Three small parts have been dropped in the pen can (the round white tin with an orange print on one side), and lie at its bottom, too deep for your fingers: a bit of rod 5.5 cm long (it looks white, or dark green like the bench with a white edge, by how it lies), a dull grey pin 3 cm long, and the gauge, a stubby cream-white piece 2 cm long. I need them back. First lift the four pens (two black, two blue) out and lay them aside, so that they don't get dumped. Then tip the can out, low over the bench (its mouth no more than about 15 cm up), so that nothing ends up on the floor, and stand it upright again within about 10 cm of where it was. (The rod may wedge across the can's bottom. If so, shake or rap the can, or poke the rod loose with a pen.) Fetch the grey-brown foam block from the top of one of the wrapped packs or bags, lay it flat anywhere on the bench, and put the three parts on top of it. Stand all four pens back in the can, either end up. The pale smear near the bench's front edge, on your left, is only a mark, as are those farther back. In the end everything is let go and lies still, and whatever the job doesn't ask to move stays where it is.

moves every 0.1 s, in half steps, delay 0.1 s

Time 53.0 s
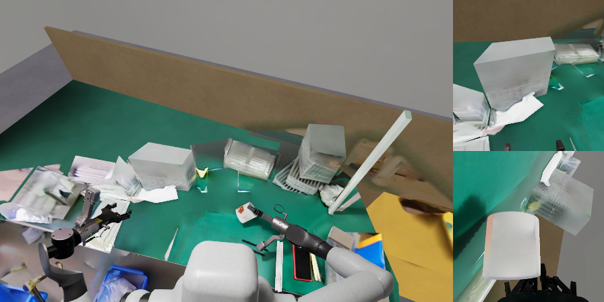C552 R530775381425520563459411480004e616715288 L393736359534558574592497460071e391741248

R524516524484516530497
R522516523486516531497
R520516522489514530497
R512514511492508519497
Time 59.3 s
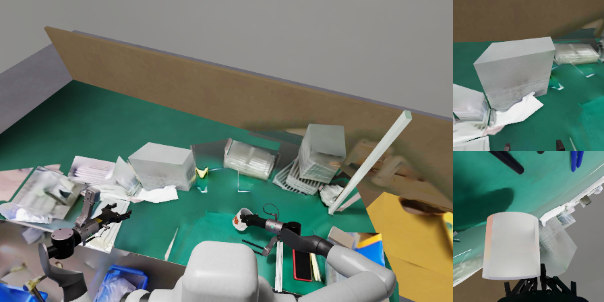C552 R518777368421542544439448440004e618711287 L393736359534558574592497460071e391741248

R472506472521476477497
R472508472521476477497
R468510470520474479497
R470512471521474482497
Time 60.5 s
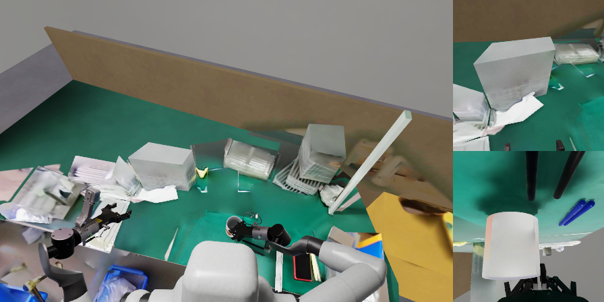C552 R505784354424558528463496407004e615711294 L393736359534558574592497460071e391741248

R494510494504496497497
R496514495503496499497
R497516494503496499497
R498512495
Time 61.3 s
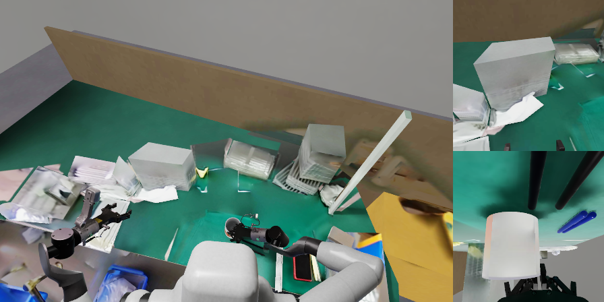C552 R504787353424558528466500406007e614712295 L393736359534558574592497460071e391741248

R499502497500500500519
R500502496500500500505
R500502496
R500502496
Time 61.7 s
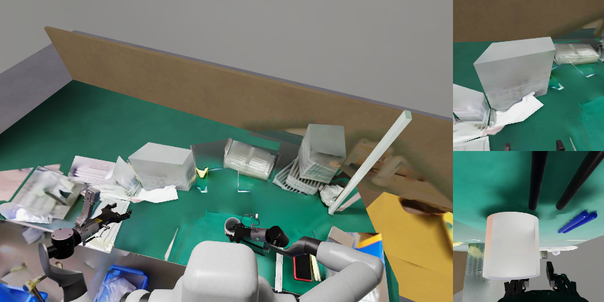C552 R504787353424558528466500406026e614712295 L393736359534558574592497460071e391741248

R500502496
R500502496
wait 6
R500472500
R502446501
R520444506492512503500
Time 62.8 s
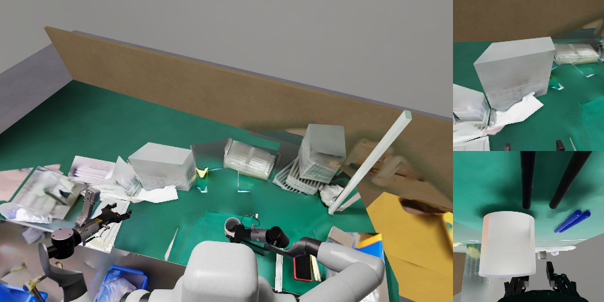C552 R504785351424559527466499406026e615711294 L393736359534558574592497460071e391741248

R537462506486522506500
R552484505481528506500
R554492504478532507500
R556496500478532507500
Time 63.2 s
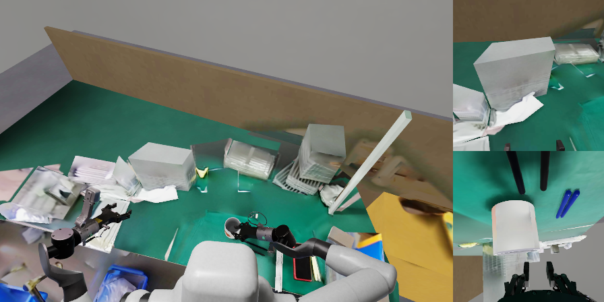C552 R513779352427559533450485415026e619706287 L393736359534558574592497460071e391741248

R555496499480532508500
R556498500478532507500
R555496499478530507500
R555496502478530507500
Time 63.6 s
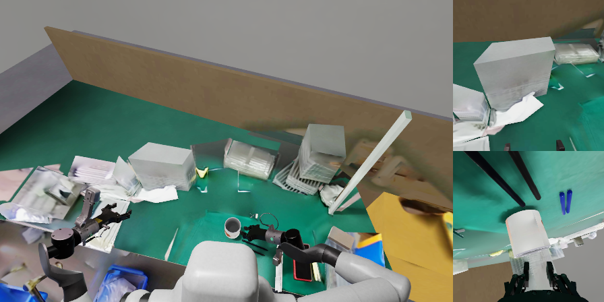C552 R522778351431561538435471429026e622703280 L393736359534558574592497460071e391741248

R555496502477532508500
R558496501479532509500
R558496501480530508500
R558496501479530509500
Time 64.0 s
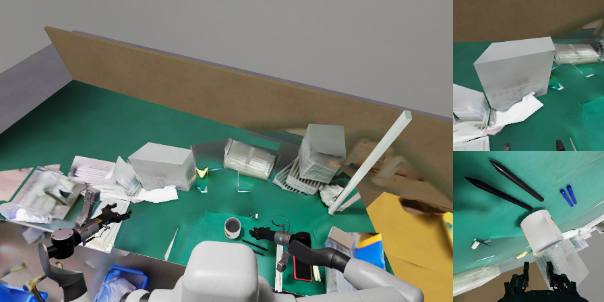C552 R533778351436563543424457451026e625698273 L393736359534558574592497460071e391741248

R556494500481530510500
R559496500481532510540
R558494501482532513540
R558494501482530513534
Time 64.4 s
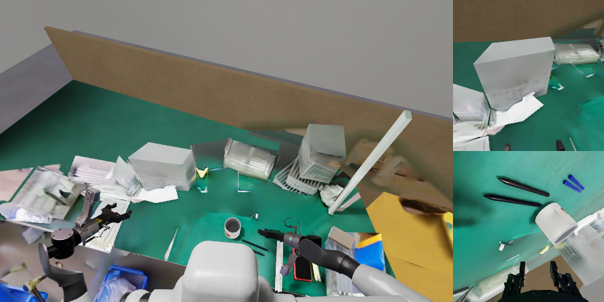C552 R546777351441565548421443479057e626693265 L393736359534558574592497460071e391741248

R560494502482530513514
R561494500484530514505
R561494500485532515500
R561496500484532517500
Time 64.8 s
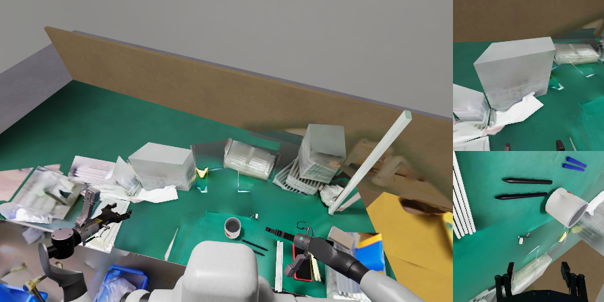C552 R556776351444565551424435500070e626689259 L393736359534558574592497460071e391741248

R562496499483530516500
R562496499483530516500
R562496499484530517500
R562496499484530517500
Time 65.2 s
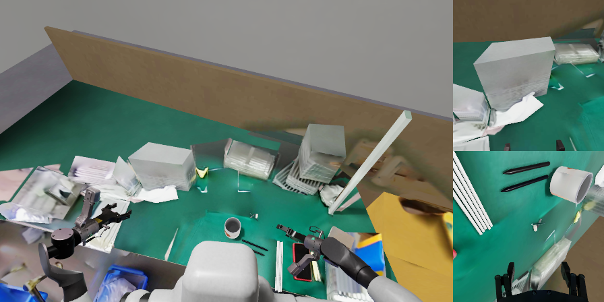C552 R568775351448565556436427524070e625685254 L393736359534558574592497460071e391741248

R563498497483532516500
R562496499483532516500
R563498497483530516500
R563496497483530516500
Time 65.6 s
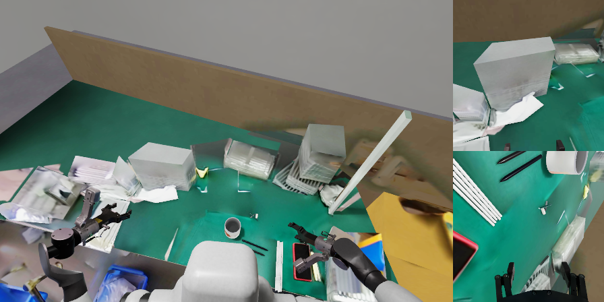C552 R579774350452565559453424546070e624682250 L393736359534558574592497460071e391741248

R563496497483532516500
R560494498482530513500
R560494498482530513500
R559492500482530513500
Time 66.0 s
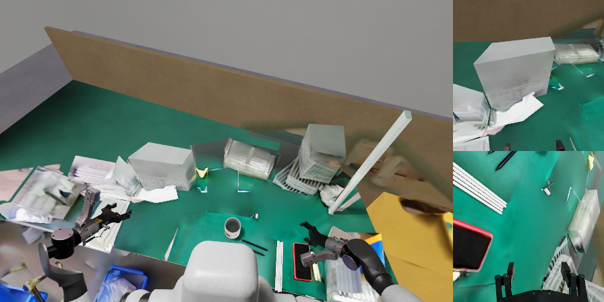C552 R591774349458568560474428564070e623680247 L393736359534558574592497460071e391741248

R560492498482530513500
R558490497480528512500
R558490497480528512500
R557490499480528512500
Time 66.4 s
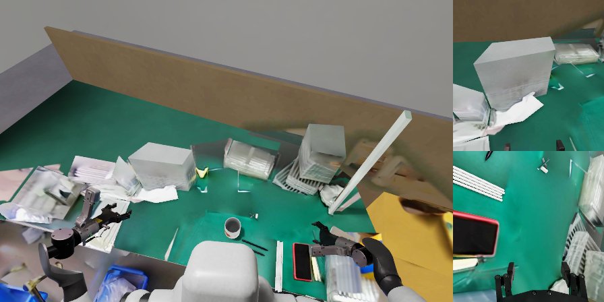C552 R602773348463573557496437578070e623678245 L393736359534558574592497460071e391741248

R558492497478528511500
R559490495477528510500
R556488496477528510500
R556488496477528508500
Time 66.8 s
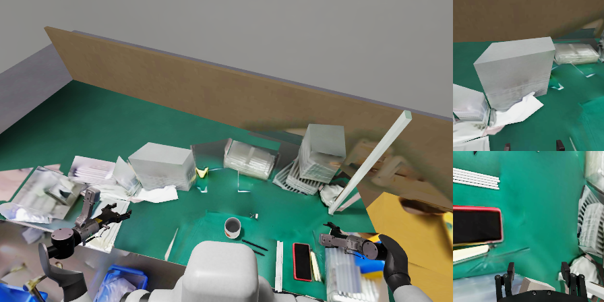C552 R614772346468580551518452586070e623678245 L393736359534558574592497460071e391741248

R554490497477526508500
R554488497478526511500
R550488499481526510500
R535492503487516507500
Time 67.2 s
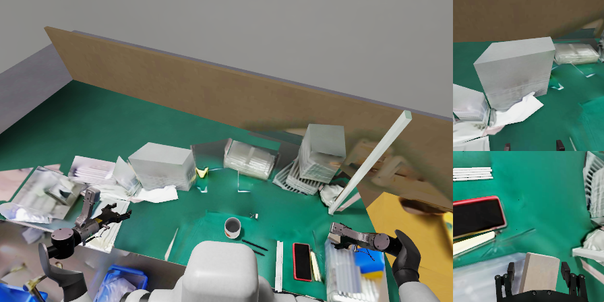C552 R624770343471586542538470588070e623679247 L393736359534558574592497460071e391741248

R525492504490512506500
R523492503488514505500
R523492503491512504500
R518492505494510503500
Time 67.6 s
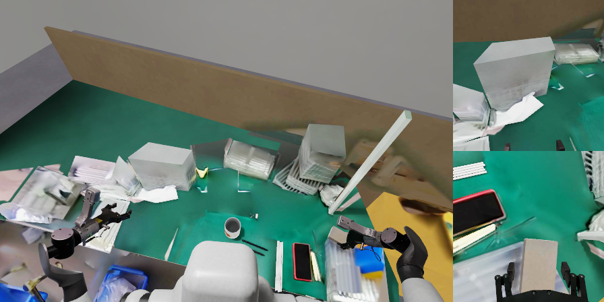C552 R630770342472589537548480586070e624680249 L393736359534558574592497460071e391741248

R516494504495508504500
R513492505495508504500
R513494505495508504500
R512492507495508504500
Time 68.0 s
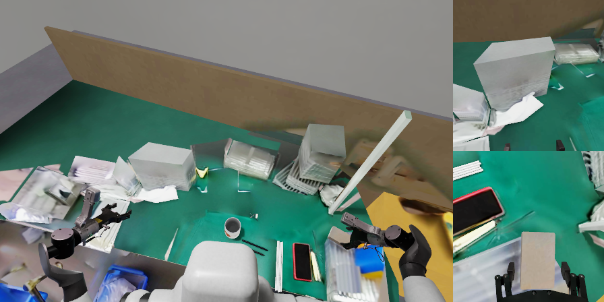C552 R634769342472590534554486583070e624681251 L393736359534558574592497460071e391741248

R511494506496506503500
R503494506
R499494506
R499494506
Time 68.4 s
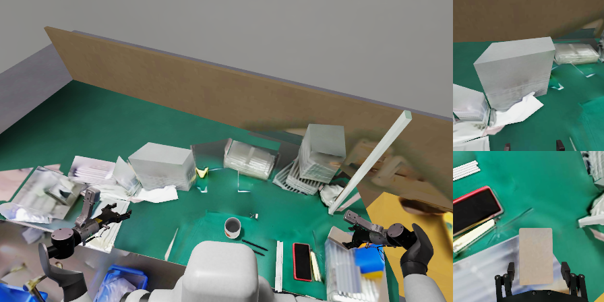C552 R635769342472590532556488582070e625682251 L393736359534558574592497460071e391741248

R497496505
R498496504
R498496504
R499496506
R499496506
R500496504
R498496504
R498496504
R498496504
R500496504
R500496504
R500496504
R500496504
R500496504
R498498504
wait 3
R498518504493500505500
R497536505486500509500
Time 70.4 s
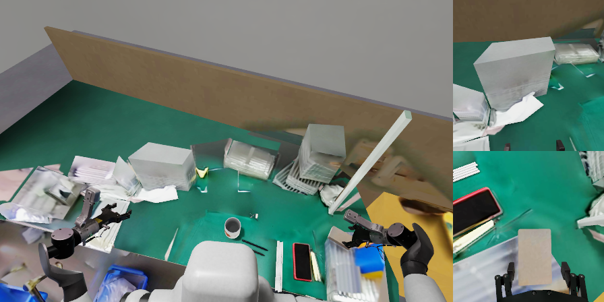C552 R635769342470590531556490582070e625684254 L393736359534558574592497460071e391741248

R497552505485500510500
R501558503486500509500
R501540498491500504500
R499526497
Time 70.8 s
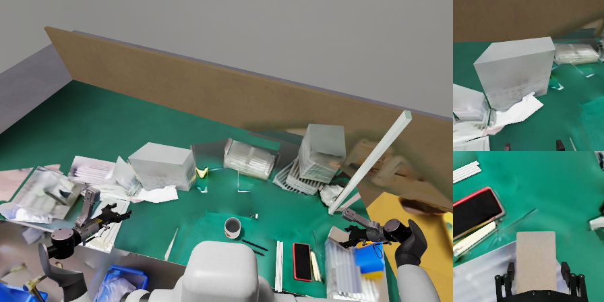C552 R635777344465590525557499582070e626688260 L393736359534558574592497460071e391741248

R503522495
R503518495498500499478
R503510495498500499478
R502506496500500500485
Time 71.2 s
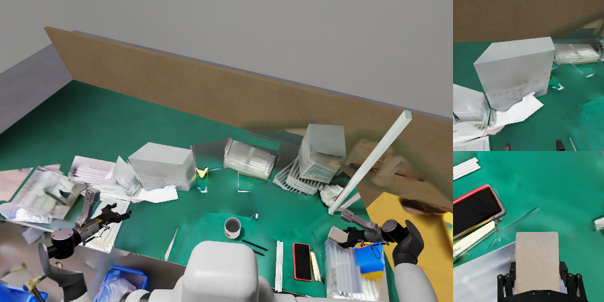C552 R635780344465591524556500583062e626690262 L393736359534558574592497460071e391741248

R502506496500500500491
R502504496498502499491
R500504496498502499491
R500484496
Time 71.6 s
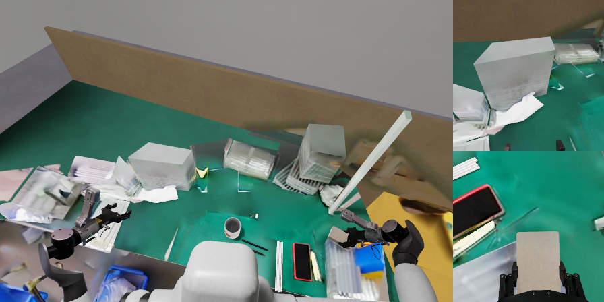C552 R635780344465590524557500582058e626690261 L393736359534558574592497460071e391741248

R502466496
R503452499
R502450501
R502470501
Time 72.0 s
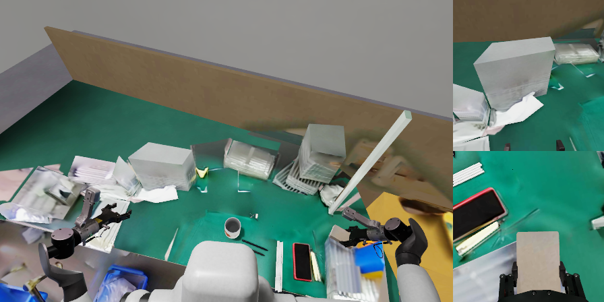C552 R634774343465591523557501582058e626688260 L393736359534558574592497460071e391741248

R504490502
hold
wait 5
R492502511502500501490e500502504
R466510543505506503490e501512516
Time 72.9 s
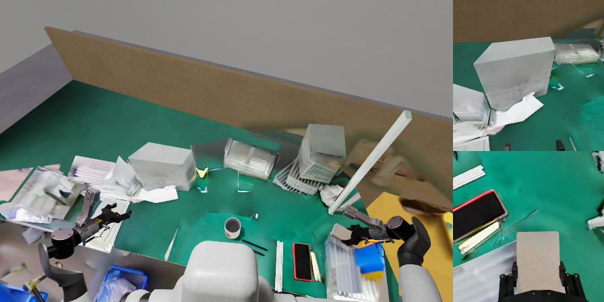C552 R635771344465591524557500582058e626688259 L393736359534558574592497460071e391741248

R431522583510514507490e502522530
R393530613511516510490e501534546
R368536620511520510490e497542557
R349538615507520508490e491548563
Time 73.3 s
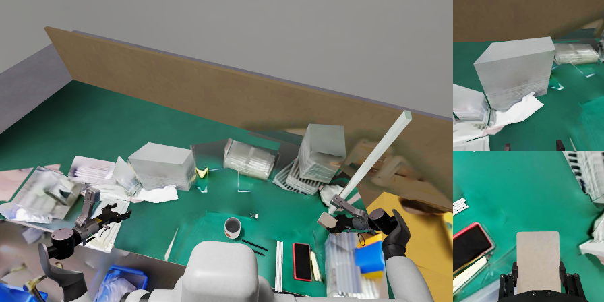C552 R621776362465587534566497575058e625693266 L393736359534558574592497460071e391741248

R339544591499520506490e487552568
R333542568495516504490e481554569
R341538540491510500490e477550565
R359532518488506496490e475546557
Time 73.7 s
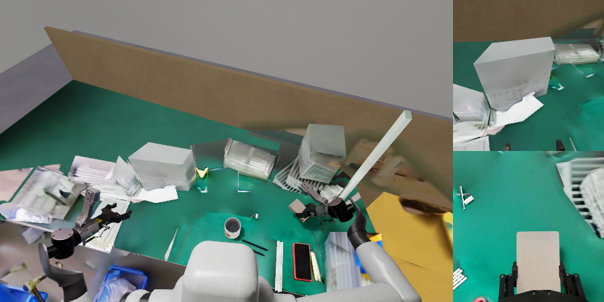C552 R587785380469587538578500563058e622703280 L393736359534558574592497460071e391741248

R381524503489502494490e475538548
R408514494494500494490e480528534
R444508491496498495490e488518519
R476504494e494508508
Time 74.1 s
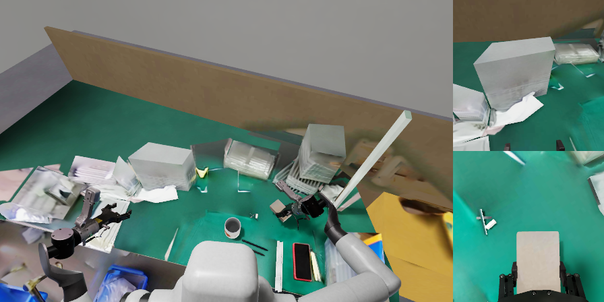C552 R570788380473590534579500562059e619709287 L393736359534558574592497460071e391741248

R496502498
hold
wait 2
R499520497
R495538497
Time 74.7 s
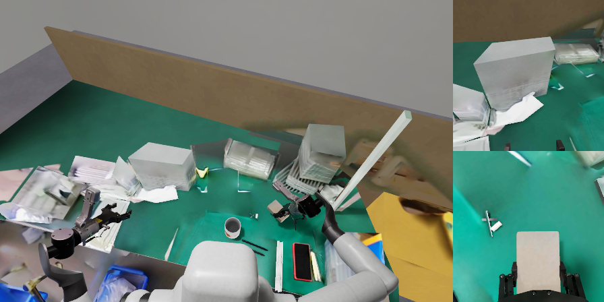C552 R568788380473590533578500562059e618710288 L393736359534558574592497460071e391741248

R494534494
R497530494
R498530499
R497534496
